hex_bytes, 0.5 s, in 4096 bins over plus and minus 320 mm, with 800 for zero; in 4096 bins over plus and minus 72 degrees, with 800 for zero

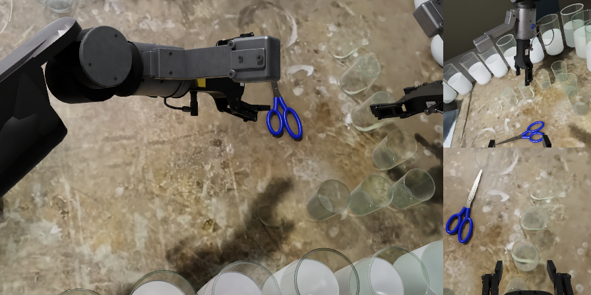R 441 766 415, -22 90 37, 87 1 49, 64. L 189 662 372, 81 50 30, 10 38 -92, 70. Camera 864, 19 91 37, 98 -21 0

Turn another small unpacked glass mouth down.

6AF7C276184480676015B800800800800800800000
